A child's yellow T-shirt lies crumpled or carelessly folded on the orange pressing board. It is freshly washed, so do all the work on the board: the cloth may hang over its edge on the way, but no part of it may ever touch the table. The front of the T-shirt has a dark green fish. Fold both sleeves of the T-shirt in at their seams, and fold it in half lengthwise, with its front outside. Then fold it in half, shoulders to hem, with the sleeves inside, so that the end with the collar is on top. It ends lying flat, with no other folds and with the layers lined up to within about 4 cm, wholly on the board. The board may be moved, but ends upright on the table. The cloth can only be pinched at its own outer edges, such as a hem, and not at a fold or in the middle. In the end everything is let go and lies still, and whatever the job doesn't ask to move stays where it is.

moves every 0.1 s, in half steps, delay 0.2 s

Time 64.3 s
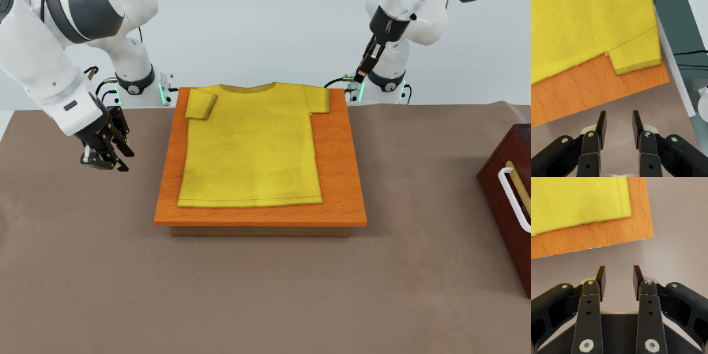C553 R429659377526597503483508402033e394578493 L557659445474597497533512594033e646597544

R502502498 L492498498
R502504498 L492498496
R500504498 L494498496
R500504498 L494498496
R498502496 L494500498
R498502498 L496500498
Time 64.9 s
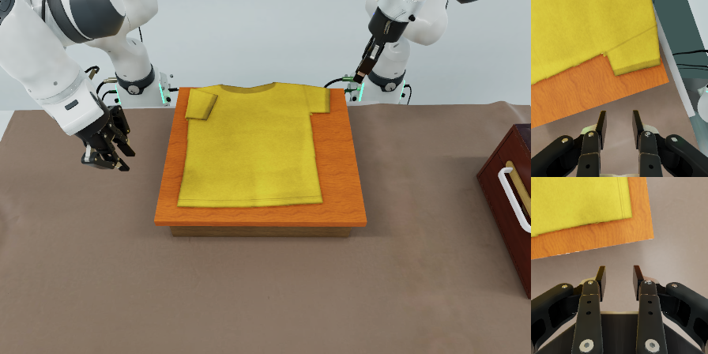C553 R430659377526597503483508402033e394578493 L557660445474597497533512594033e646597544

R500502498
R500502498
hold
hold
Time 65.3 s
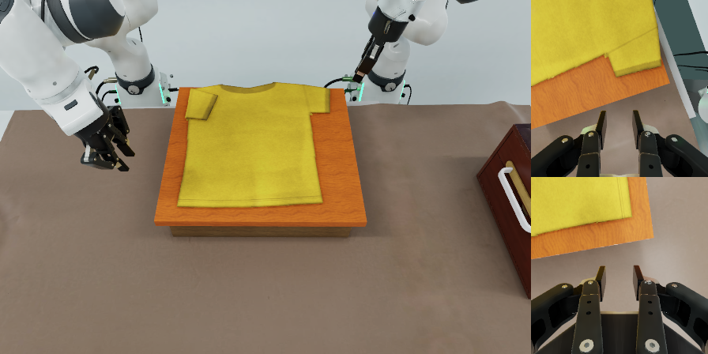C553 R430659377526597503483508402033e394578493 L557660445474596497533512594033e646597544

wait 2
L498504498500492498500
L498506500502486498500
L496510502502472498500
L496514504504460498500
L498518504504450498500
L500520504504446498500
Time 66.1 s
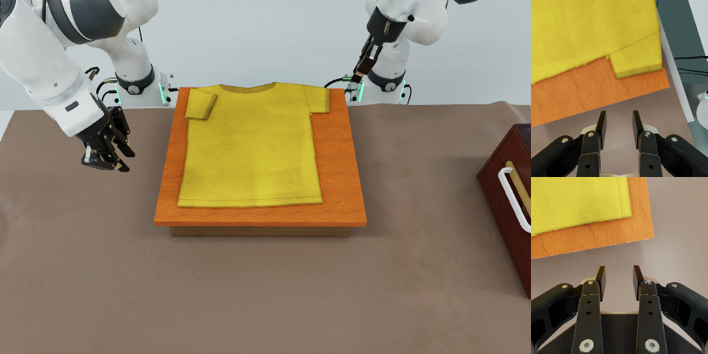C553 R430659377525597503483508402033e394578493 L555660445473596496527511596033e645597545

L502520504504444498500
L502520504504444498500
L502520506504442498500
L502520506502442498500
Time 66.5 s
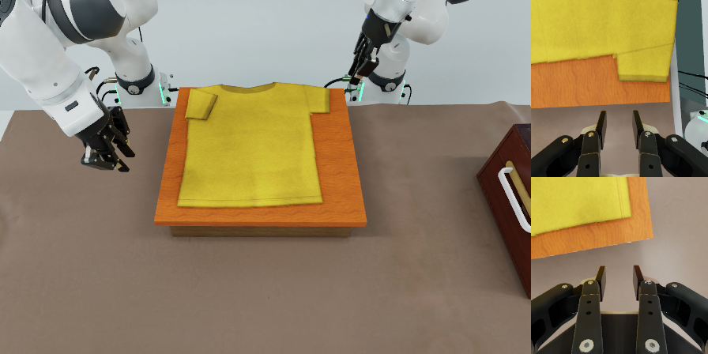C553 R430659377525597503483508402033e395578493 L554663446475596493503509600033e642596548

L502518506502442498500
L502518506502442498500
L502516506504444498500
L502516506504444500500
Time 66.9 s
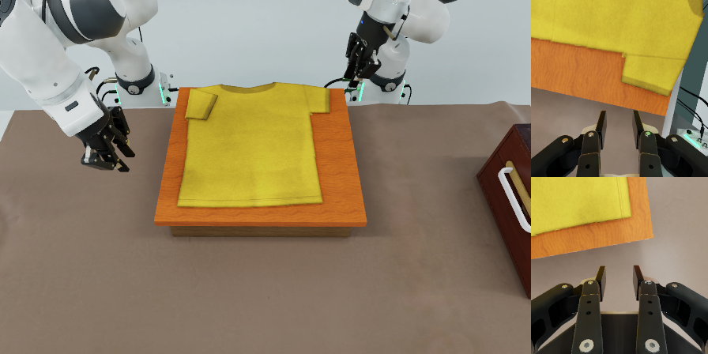C553 R430659377525597503483508402033e395578493 L553665447478597488476506597033e637596553

L502516506502444500500
L502518506502442500500
L502518506502442498500
L502518506502442498500
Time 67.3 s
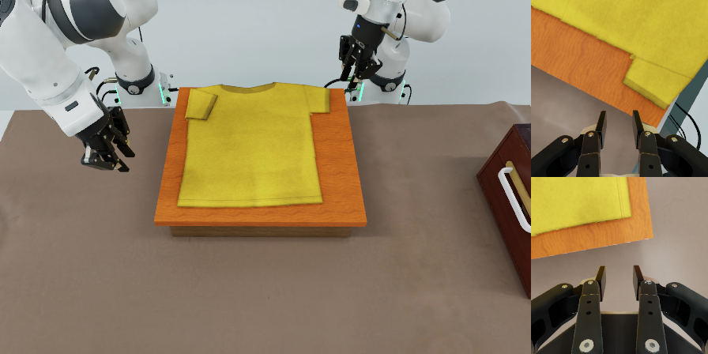C553 R430659377525597503483508402033e395578493 L552668448481597486451504587033e633596556

L502518506502444498500
L502518504502444498500
L502518504504444498500
L502518504504444498500
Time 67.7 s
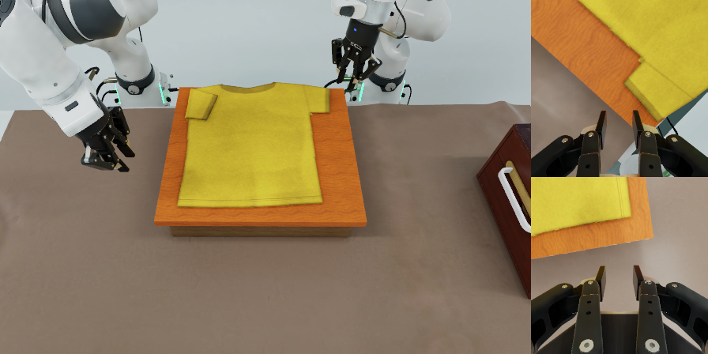C553 R430659377525597503483508402033e395578493 L551670449486598483429502571033e628596560

L500518504504444498500
L500518504504444498500
L500520504504442498500
L500520502504442498500
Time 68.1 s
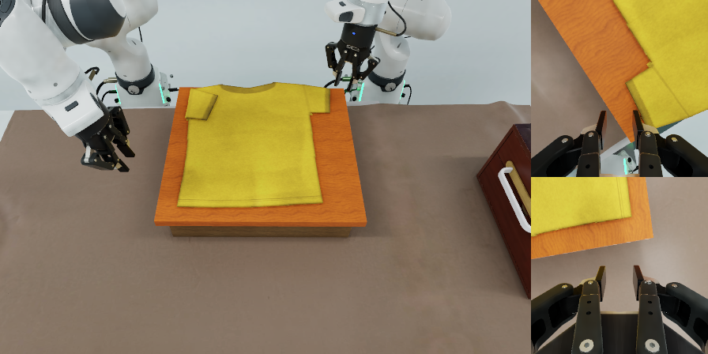C553 R430659377525597503483508402033e395578493 L551672450490598482413500549033e623595562

L494524508504448498500
L488528514504452498500
L479534521502466498500
L477538525502478498500
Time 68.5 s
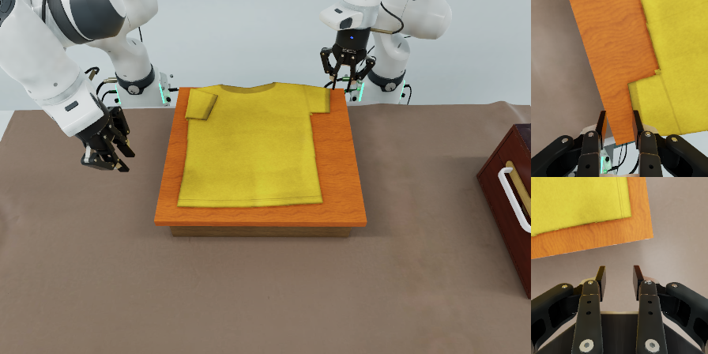C553 R430659377525597503483508402033e395578493 L549675452495598482403499525033e618595564

L477538523500486498500e482500505
L485530518500490498500e486502506
L492528512498494498500
L498526506498494498500
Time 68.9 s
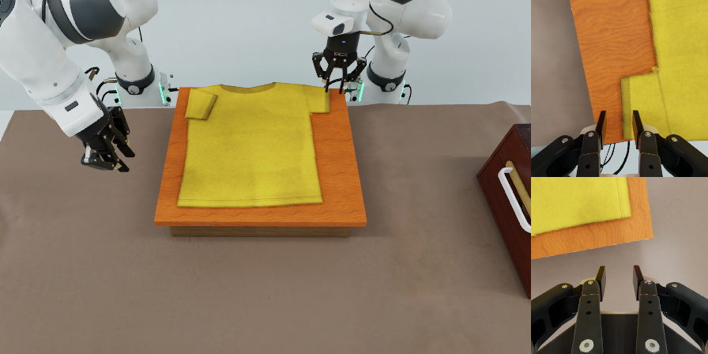C553 R430659377525597503483508402033e395578493 L546680455497599483401499515033e615594564

L500524502
L500524502
L500522502
L500522502
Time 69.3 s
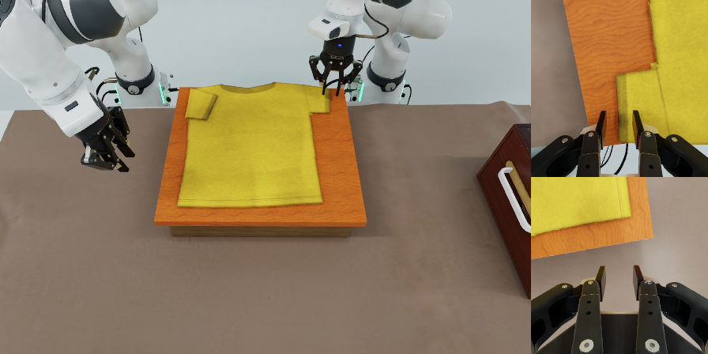C553 R430659377525597503483508402033e395578493 L545684456497598483401499514033e614594564

L500524502
L500520502
L500514502
L500508502
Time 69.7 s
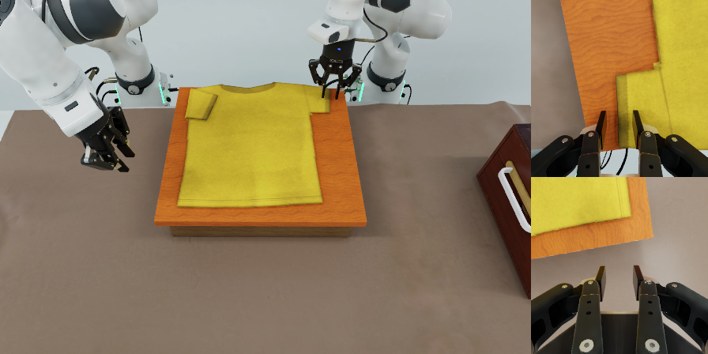C553 R430659377525597503483508402033e395578493 L545686456497598483401500513033e614594563

L498504502
L498504502
L500504502
hold
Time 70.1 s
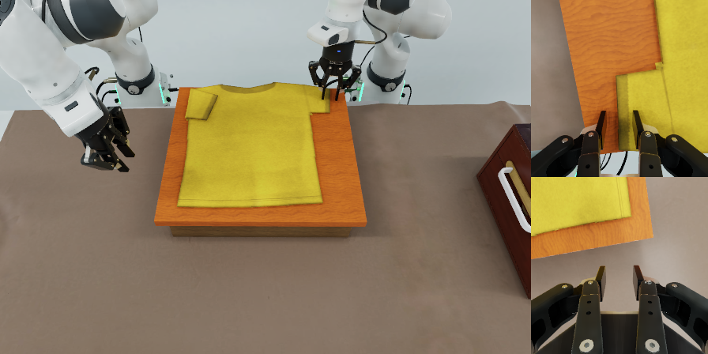C553 R430659377525597503483508402033e395578493 L545687456497598483401500513033e614593563

hold
hold
hold
hold
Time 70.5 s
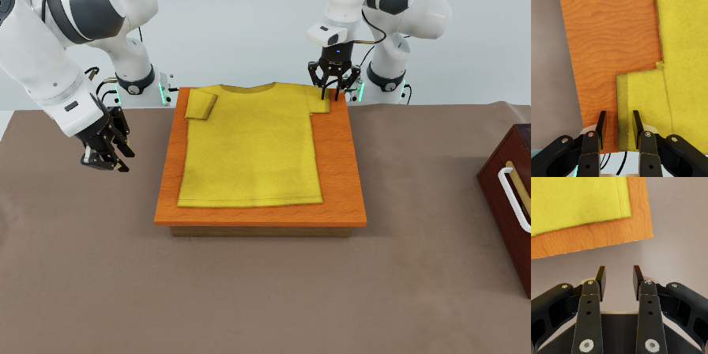C553 R430659377525597503483508402033e395578493 L545688457498598482401500512033e613593563

L500500498500500500466
L500500498500500500466
L500500500500500500466
L500500500500500500483
L500500500502500500488
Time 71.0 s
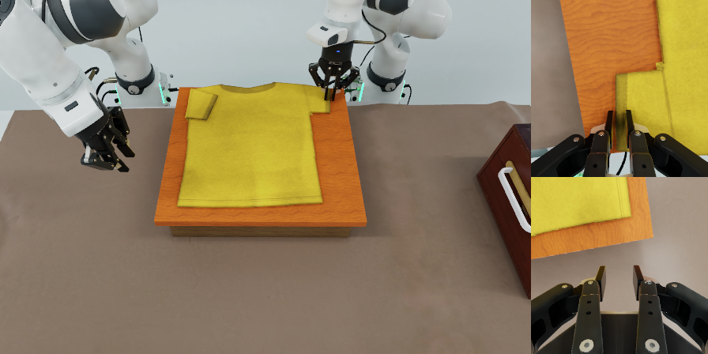C553 R430659377525597503483508402033e395578493 L544688456498598482401500512014e613593563

L500500500502500500488
L500500500500500500488
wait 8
R484496498 L498484500504500498490
R468492495 L496470500508498498490
R442484492 L488444500516494496490
R420478492 L482422499522492495490
R414476489 L478414497522492495490
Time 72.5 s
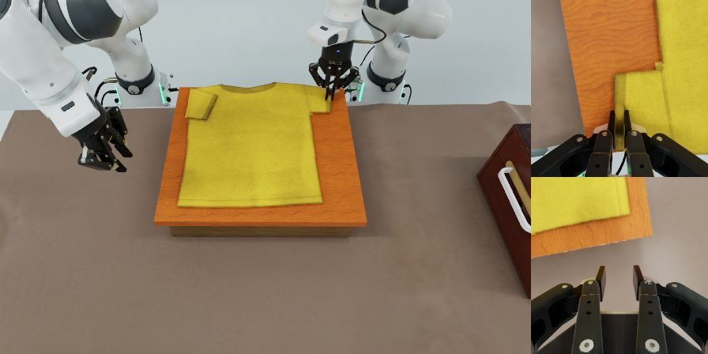C553 R427659376525597503481508402033e394578493 L544686457498599484401500511012e613593562

R408474489 L468414493522488489490
R406474489 L462420493521486483490
R412476489 L462428491519486479490
R424480490 L452438487515488466490
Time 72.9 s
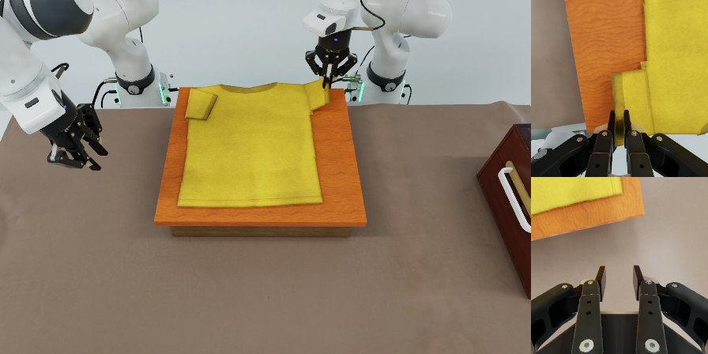C553 R415655375526597503480508402033e393578493 L541676457500600492400500506012e609590559

R434484490 L446446484511488456490
R458492491 L439460482510490448490
R476498493 L433470480508490444490
R490502494 L433484476506492442490
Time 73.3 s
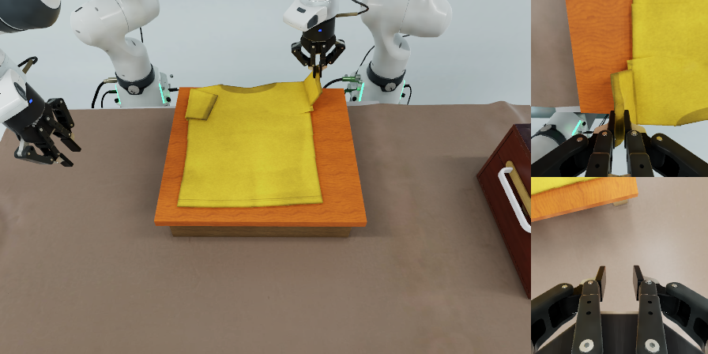C553 R404652374526596503480508402033e392578493 L533668458512599500401512500012e601585549

R496502496 L433492474506492442490
R496502498 L439504472506492442490
R496500498 L445510472504492444490
R496500498 L461528471504492448490
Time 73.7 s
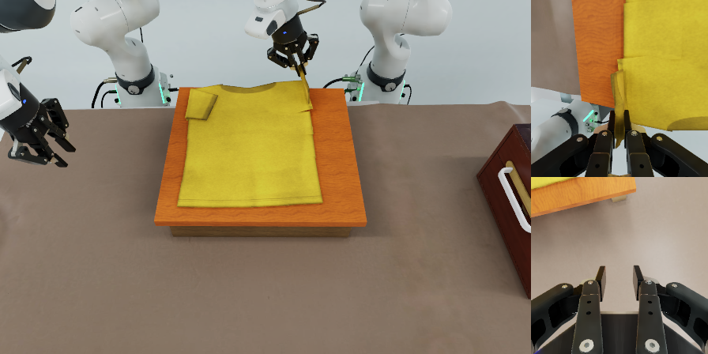C553 R403652374525597503480508402033e392578492 L523668458542591503409542496012e588580525

R496500498 L477542471502490450490
L489542474499492458490
L497538478497494464490
R504500500 L499516480495498474522
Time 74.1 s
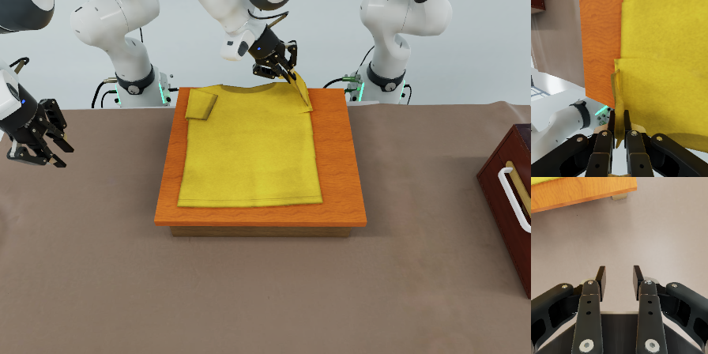C553 R402652373525597503482508402033e392578491 L519673457560580506420560494012e580582501

R506500500 L501496480492500484522
R504500500 L503480478490500490522
L507474476490502492513
L499456474490502492500
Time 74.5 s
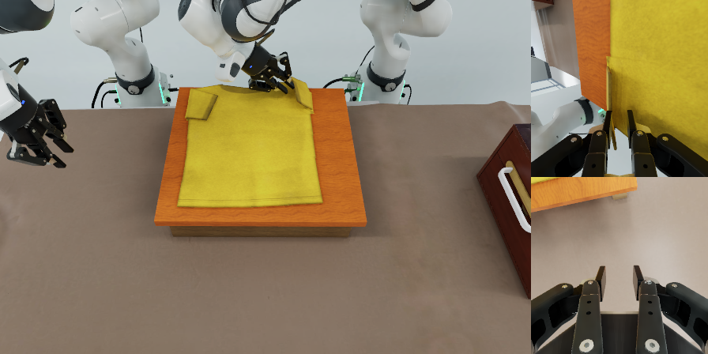C553 R402652373525597503483508402033e392578491 L518680458568573510427568494027e575588487

L489444474490502492500
L463436473490502500500
L441436468488504506500
L445452470490504506500
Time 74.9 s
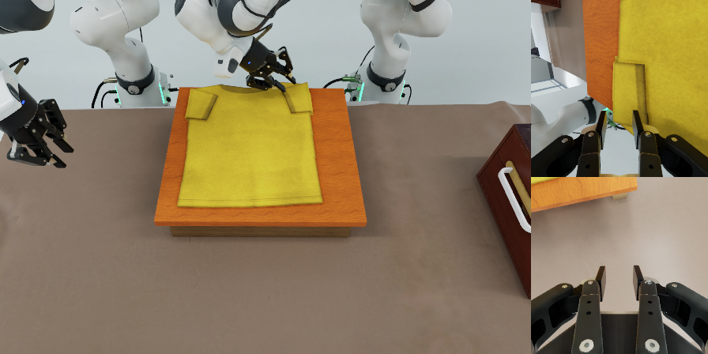C553 R402652373525597503483508402033e392578491 L517675456569572508428569493033e574588487

L435474462488504514500
L427496456485504520500
L433508454485504522500
L426514450483506525500
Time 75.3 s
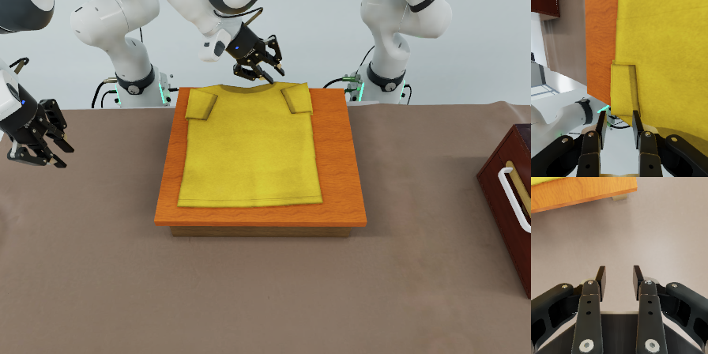C553 R402652373525597503483508402033e392578491 L508668454564577503424564491033e572589488

L420516445479506529500
L426514450481506525500
L422514450479506527500
L420514447479508529500
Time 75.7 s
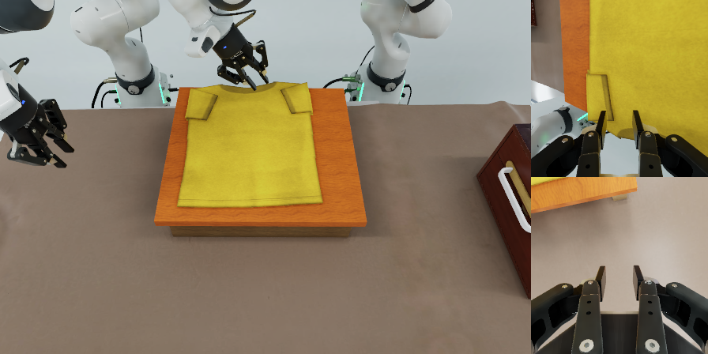C553 R402652373525597503483508402033e392578491 L497670448552585496415552489033e571590487

L426514450479506527500
L426514450479506527500
L424518448477506529500
L431518452479506525500
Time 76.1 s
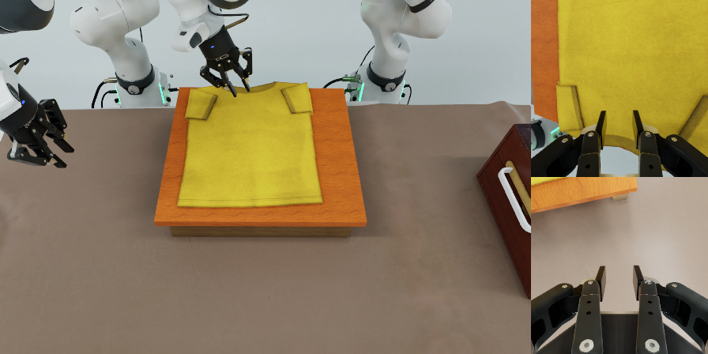C553 R402652373525597503483508402033e392578491 L485671443538592488408537489033e571590487

L431520452479508527500
L428520450477508529500
L435520454479506527500
L435522454479506523500
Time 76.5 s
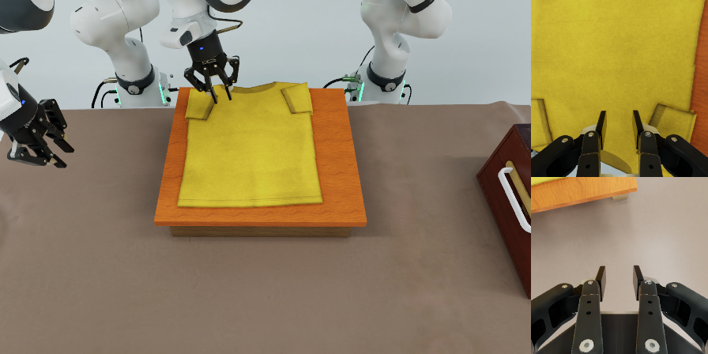C553 R402652373525597503483508402033e392578491 L471673436520596478402518490033e571590486

L431526452479506523500
L435526456481504519500
L441536460488502514500
L451540464490502508500
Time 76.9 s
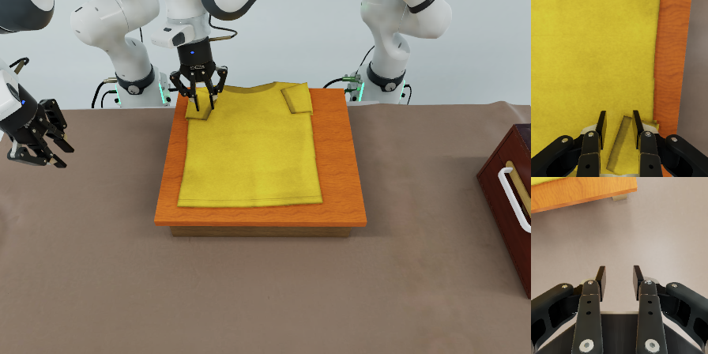C553 R402652373525597503483508402033e392578491 L462675431508595471401506492033e570591485

L455536467492502506500
L461528469494500504500
L469524473
L477522475
